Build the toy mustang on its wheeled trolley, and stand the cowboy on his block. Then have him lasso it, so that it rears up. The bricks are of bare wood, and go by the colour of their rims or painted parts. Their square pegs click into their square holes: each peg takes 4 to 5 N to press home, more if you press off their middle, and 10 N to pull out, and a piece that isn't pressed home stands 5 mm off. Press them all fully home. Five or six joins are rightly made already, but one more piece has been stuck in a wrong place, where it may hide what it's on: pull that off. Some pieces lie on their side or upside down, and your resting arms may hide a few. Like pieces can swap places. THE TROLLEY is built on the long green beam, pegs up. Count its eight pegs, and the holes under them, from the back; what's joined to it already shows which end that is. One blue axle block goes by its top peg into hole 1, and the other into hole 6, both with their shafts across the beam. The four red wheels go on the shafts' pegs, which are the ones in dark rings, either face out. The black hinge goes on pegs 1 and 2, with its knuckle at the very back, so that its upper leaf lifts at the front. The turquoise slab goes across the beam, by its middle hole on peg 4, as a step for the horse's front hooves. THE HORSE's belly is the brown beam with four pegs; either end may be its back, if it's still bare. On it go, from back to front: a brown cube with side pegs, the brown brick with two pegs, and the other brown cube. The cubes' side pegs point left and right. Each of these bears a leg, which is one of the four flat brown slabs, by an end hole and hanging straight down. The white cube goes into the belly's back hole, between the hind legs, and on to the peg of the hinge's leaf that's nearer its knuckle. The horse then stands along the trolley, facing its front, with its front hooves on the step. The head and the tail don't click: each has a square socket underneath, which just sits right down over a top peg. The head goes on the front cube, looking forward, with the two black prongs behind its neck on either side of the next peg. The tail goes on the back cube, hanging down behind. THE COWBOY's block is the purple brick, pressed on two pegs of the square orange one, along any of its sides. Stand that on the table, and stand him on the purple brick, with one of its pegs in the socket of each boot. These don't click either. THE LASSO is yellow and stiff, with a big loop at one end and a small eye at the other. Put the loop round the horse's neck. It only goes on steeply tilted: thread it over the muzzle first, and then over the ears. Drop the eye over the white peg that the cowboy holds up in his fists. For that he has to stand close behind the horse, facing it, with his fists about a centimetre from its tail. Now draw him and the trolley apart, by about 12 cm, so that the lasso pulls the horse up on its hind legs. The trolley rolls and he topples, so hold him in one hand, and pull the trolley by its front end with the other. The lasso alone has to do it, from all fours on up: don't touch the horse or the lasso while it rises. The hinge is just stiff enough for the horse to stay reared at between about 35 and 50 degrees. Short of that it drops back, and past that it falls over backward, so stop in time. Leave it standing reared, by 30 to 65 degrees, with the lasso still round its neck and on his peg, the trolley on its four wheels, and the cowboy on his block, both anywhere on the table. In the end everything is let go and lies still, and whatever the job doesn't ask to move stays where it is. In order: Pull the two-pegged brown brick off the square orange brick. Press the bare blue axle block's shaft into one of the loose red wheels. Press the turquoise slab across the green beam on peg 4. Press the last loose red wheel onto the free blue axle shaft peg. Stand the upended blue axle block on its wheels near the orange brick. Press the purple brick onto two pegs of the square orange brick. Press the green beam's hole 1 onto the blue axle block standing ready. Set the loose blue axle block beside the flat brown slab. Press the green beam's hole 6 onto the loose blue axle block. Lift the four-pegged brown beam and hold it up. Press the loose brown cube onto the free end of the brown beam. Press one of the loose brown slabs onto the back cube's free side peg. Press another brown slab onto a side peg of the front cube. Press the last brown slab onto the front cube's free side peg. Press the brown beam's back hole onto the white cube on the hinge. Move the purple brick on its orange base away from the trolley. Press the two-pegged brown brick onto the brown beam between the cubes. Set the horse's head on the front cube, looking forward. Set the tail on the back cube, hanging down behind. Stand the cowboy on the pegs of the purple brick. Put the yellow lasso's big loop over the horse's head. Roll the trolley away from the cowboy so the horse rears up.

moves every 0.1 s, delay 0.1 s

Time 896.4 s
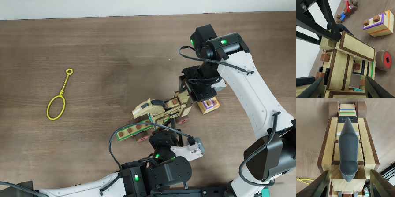C570 R527681318468594485539499408041 L520682297534541585544573447042

R496492501502500503500 L534525506489498492500
R505482506506498502500 L533526506488498492500
R514471511509496502500 L533526506488498493500
R521460517513494502500 L533525506488498493500
R515463516513494502500 L525518504491499494500
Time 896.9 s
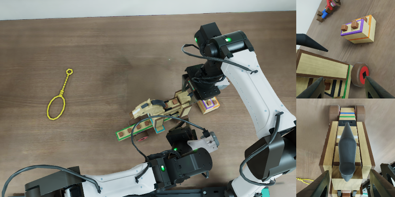C570 R531678320468594487540501408041 L533694300534550579548564439042

R511479514514491501500 L524520504491499494500
R509492512513489499500 L527523505490499494500
R512498511513487498500 L532528506489498494500
R516503512514485496500 L523520503491499495500
R519507513515483494500 L513510500494499496500
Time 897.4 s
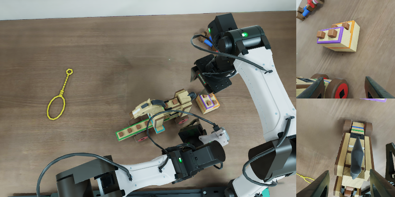C570 R537675325471596498550513414041 L543704303535558574551555433042

R521508514516481493500 L506501500497499497500
R522509513517480493500 L504500501498499498500
R523509513517479493500 L502502500
R523509512516479493500 L502502500
R522509513516478493500 L502502500
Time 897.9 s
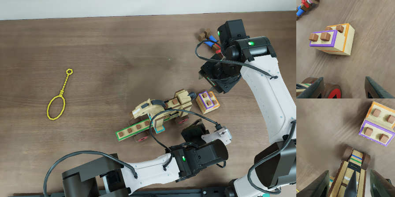C570 R546682331478597512568524431041 L545705303536559572552552432042

R521509513516478493500 L502502500
R520508512516478492500 L502502500
R519505513517478493500 L502502500
R519504513517478493500 L502502500
R519504514517477493500 L502502500
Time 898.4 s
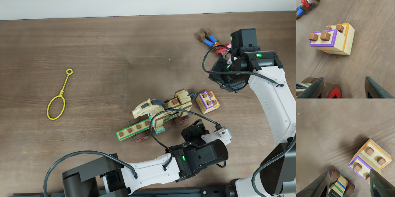C570 R556689338482594528584529455041 L545705303536559572552552432042

R518504514517477493500 L502502500
R517504514517477493500
R515504513517476494500
R513503513517476495500
R511503514517475496500
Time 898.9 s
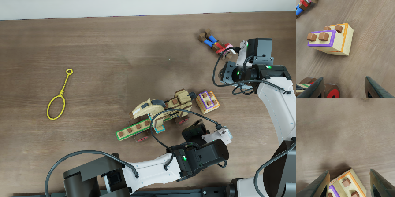C570 R567695344485588544595525482041 L545705303536560572553551432042

R510502514517475496500
R509503514517474496500
R509506514517474496500
R508511514516474496500
R507515514515474496500
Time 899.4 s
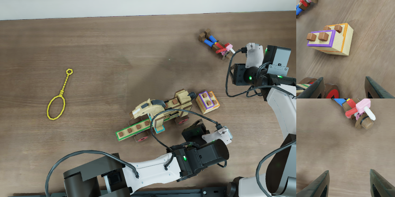C570 R577697351481577560598516511041 L545705303536560572553551432042

R506516513514474496500
R506514514515474496500
R507513514516473497500
R507513514516473497500
R507510515517473497500
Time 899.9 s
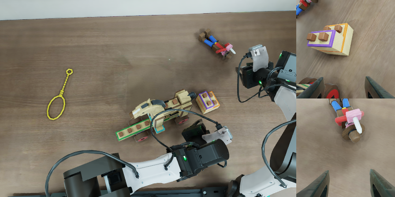C570 R586704356472568568593502537041 L545705303536560572553551432042

R506504518519474496500
R502494518517479498500
R496492521514483499500
R491492522512487500500
R491495523510489501500
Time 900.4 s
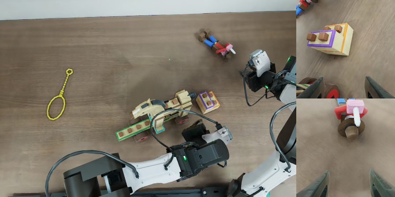C570 R590710359461561569583490555041 L545705303536560572553551432042

R491497520507491503500
R492496519507492503500
R491495518507493503500
R490495517506493503500
R489496517506493503500
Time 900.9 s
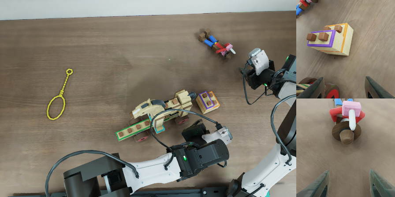C570 R591713363459558570580486558041 L545705303536560572553551432042

R489495518506492503500
R489494515505493503500
R490492513504494503500
R490491511504494503500
R491491511504494503500
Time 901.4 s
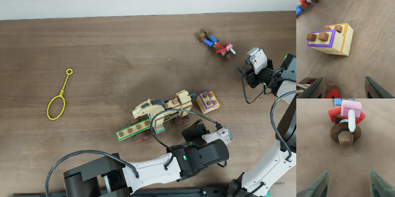C570 R590714365458557570579485559041 L545705303536560572553551432042

R490491510504495503500
R490492510504495504500
R490492510503495504500
R490493509503495504500
R490493509503495504500
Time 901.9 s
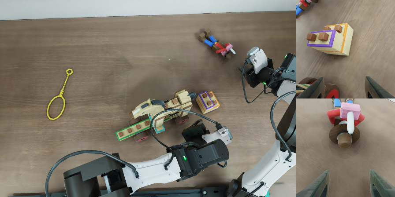C570 R590714366458557571579484560041 L545705303536560572553551432042

R490493509503495504500
R490493509503495504500
R490493509503495504500
R492494507502496503500
R495495505502497502500
R497497502
R498499501
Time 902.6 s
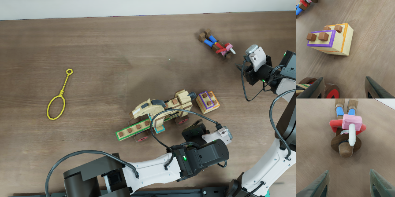C570 R588712368454554571577484562041 L545705303536560572553551432042

hold
hold
R492505509499499500500
R487508516498499499500
R486510516
R491510515498502499500
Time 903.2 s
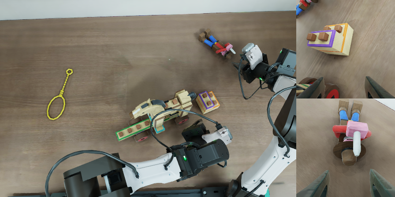C570 R584713370451554569574484565041 L545705303536560572553551432042

R498509513498504499500
R500509512498504499500
R500508511498504499500
R502505508499504499500
R502505507499504499500
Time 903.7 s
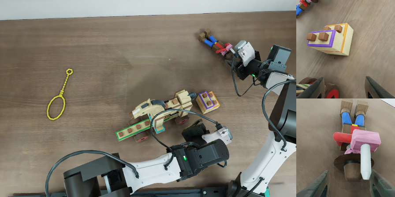C570 R581717375451554568574485566041 L545705303536560572553551432042

R502505507499504499500
R501507508498503499500
R501507509498503500500
R502505507499503499500
R503504504499503499500
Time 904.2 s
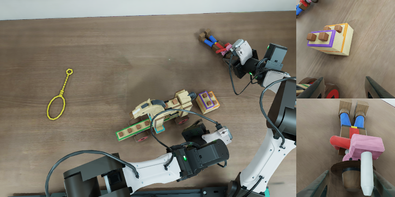C570 R579718377451554568574485565041 L545705303536560572553551432042

R504502503499503499500
R504502503499503499500
R504502503499503499500
R504502502499503499500
R504502502499503499500
R505502502499503499500
R505502502499503499500
R505502502499503499500
R504502502499503499500
R504502502499503499500
R504502502499503500500
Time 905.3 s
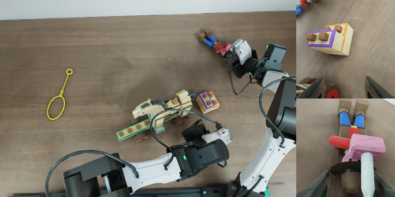C570 R579719377452555568574485565041 L545705303536560572553551432042

R503501502
R503501502
R503501501
R503501501
R503501502
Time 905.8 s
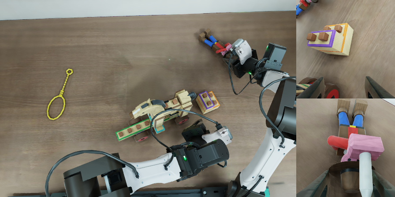C570 R579719377452555569575485564041 L545705303536560572553551432042

R503502501
R503501501
R503501501
R503501501
R503501501
R503501501
R502501501
R502501501
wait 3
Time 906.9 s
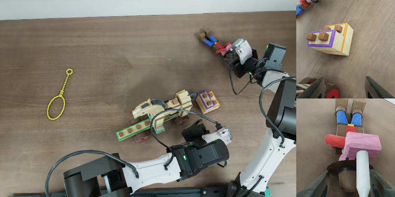C570 R580719378453555569576485563041 L545705303536560572553551432042

R500501500500500500460
R501500500500500500460
R500500500500500500478
R500500500500500500478
R500500500500500500478
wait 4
R493479501500498495490
R486459503500497490490
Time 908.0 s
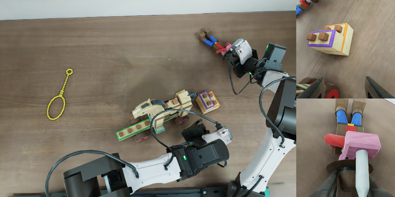C570 R580719378453556569576486563023 L545705303536560572553551432042

R477443498499495483490
R470432495501492478490
R473426492504490476490
R478425490505489475490
R482432483505489475490
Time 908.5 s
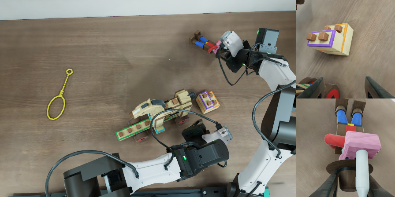C570 R568705373459572556567483572023 L545705303536560572553551432042

R483438479504488475490
R485444473504488476490
R487445472504487476490
R490446469504487477490
R491447469505486477490
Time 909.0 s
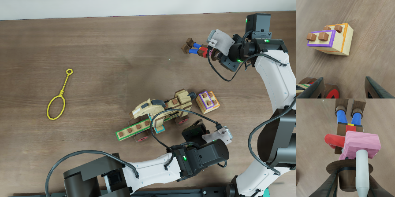C570 R559689361472585544548473583023 L545705303536560572553551432042

R494450467505486478490
R495452466504485478490
R498455466504485478490
R499457466504485479490
R502461467504485479490
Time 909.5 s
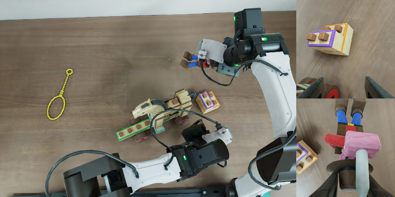C570 R554675345489593535521468592023 L545705303536560572553551432042

R503463467504484479490
R505467470503484479490
R506469471502484479490
R507473475502484480490
R508476476501484480490
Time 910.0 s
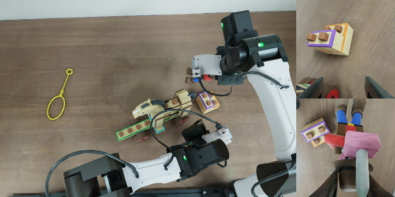C570 R553668334503595530497470595023 L545705303536560572553551432042

R508480480500484480490
R508482483499484480490
R508487487499484480490
R508491490497484480490
R507497493495484480490
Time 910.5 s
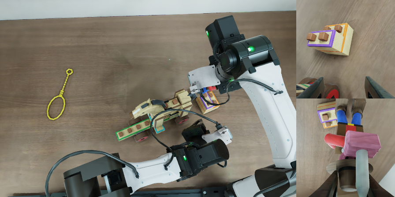C570 R553665328519594528472478594023 L545705303536560572553550432042

R505500497494485481490
R505501500496488485490
R505501500497490487490
R505500500497491488490
R504502500496491488490
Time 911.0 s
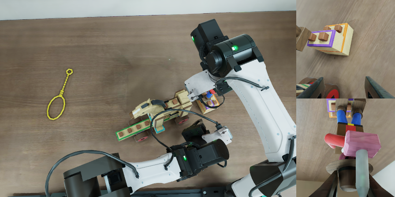C570 R552666328531592526456489589023 L545705303536560572553550432042

R503504501495491488490
R504500499497493490490
R505496498499495493490
R506494498500496495490
R506494498499497496490
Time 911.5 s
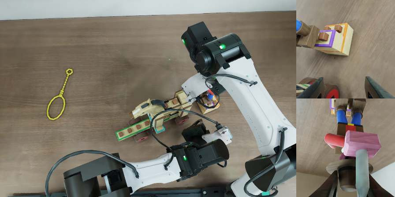C570 R551669329536590525450497586023 L545705303536560572553550432042

R506495497499497496490
R505495497500498496490
R505495497500498496490
R505496497500498497490
R505496497499498497490
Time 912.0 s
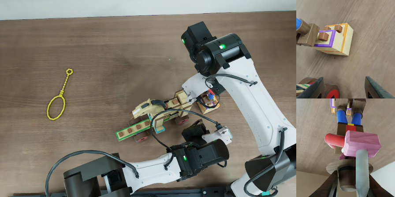C570 R552668329537589525449497586023 L545705303536560572553551432042

R505496496499498497490
R505496497500498497490
R505496497499498497490
R505496497499498497490
R505496497499498497490
R505496497500498497490
R505496497499498497490
R505496497499498497490
R505496497500498497490
R505496497499498497490
R505496497499498497490
R505496497499498497490
R505496497499498497490
R505496497499498497490
R505496497500498497490
R505496497500498497490
R504496498500498497490
R504496497500498497490
R504496498
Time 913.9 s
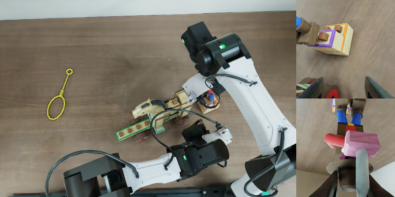C570 R552668329538589525449498586023 L545705303536560572553550432042

R504496497
R504496497
R503497497
R502499496
R500501495
R501501495499498498490
R501503494498499498490
R501504493498499497490
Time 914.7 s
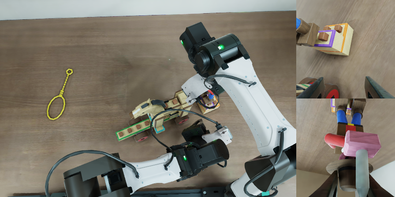C570 R551668329538589525448498585023 L545705303536560572553550432042

R501504494498499498490
R503504494498499497490
R505504494498500497490
R504504494498500497490
R504504494498500497490
R505504494498500497490
R505504494
R505504494498500497490
R505504494498500497490
R505504494498500497490
R505504494498500497490
R505504494498500497490
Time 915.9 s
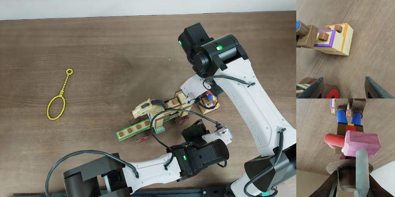C570 R550668328538589525447498585023 L545705303536560572553550432042

R504502495
R502500497
R501499498
R501498499
R501498499
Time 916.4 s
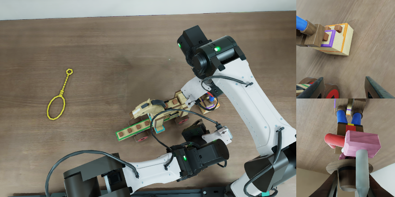C570 R551670327540588524447501585023 L545705303536560572553550432042

R501498499
R501498499
R501498499
R501498499
R501498499
R501498499
R501498499
R501498499
R500501500
R500504501499500500490
R500503501
R499504502
R499506503498500500490
R499507503
R499508503
R499508503
R499508503
R499508503
R499508503
R498508503
R498508502
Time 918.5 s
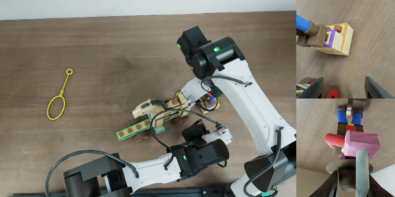C570 R551670327540588524447502584023 L545705303536560572553550432042

R498508502
R498508501
R499499500499500500490
R500491499502500501490
R500493500
R500496500
R500496500
R500496499
R500496499
R501496499
R501496499
R501496499
R500496499
R500496499
R500496500
R501496500
R500496500
R500496500
R500496500
R500496500
R500496499
R500496500
R500497500
R500496500
R500496499
R500497500
R500497500
R500497500
R500496500
R500497500
R500497500
R501491498502500502490
R501485497503500503490
R501485497503499503490
R500487498503499502490
R499491499502499502490
R498495500500499501490
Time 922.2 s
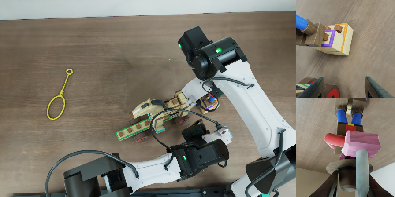C570 R551670327540588525447500585023 L545705303536560572553550432042

R498496500
R498496500
R499495500
R499496500
R499496500
R499496500
R499496500
R498496500
R498496500
R498496500
R499496500
R499496501
R498496500
R498496500
R498496500
R499496501
R499496501
R499496500
R498496500
R498496500
R498496500
R499496500
R499496501
R498496501
R498495501
R499495501
R498495502
R498494503
R499496502
R500499500500500500490
hold
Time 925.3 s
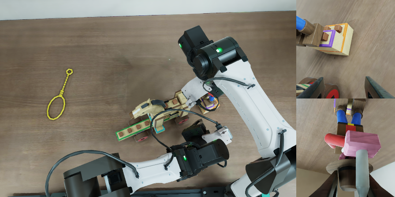C570 R551669327539588525446500584023 L545705303536560572553550432042

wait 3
R500501500499501500490
R500502500500503501490
R499504501499503500490
R498506502
R498508503498502500490
R498509503498502499490
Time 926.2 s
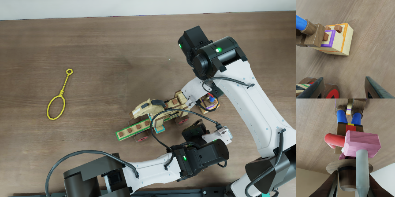C570 R551670327540589524447501585023 L545705303536560572553550432042

R498509503
R498508503498502500490
R499507502
R499507502
R498507502
R498507502
R498507502
R498507502
R498507502
R498507502
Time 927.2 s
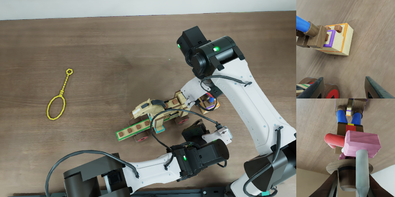C570 R551671327540589523447502585023 L545705303536560572553550432042

R499506502
R499505501
hold
R500498499
R500497499
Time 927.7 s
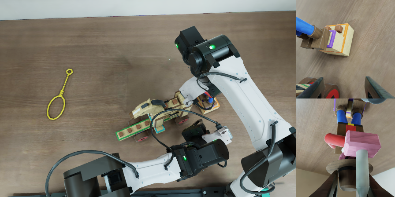C570 R551673328541589521448504585023 L545705303536560572553550432042

R500498499
R500497499
R500498499
R500498499
R500498499
R500498499
R500497499
R500498499
R500497499
R500497499
R501497499
R501497499
R501499497503500501490
R501502495504499501490
R502501493504499501490
R502501494
R502500496
R501500497
R501500497
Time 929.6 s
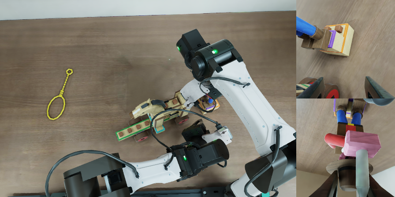C570 R551673327540589523448501585023 L545705303536560572553550432042

R501500497
R501500497
R501500497
R501500498
R501500498
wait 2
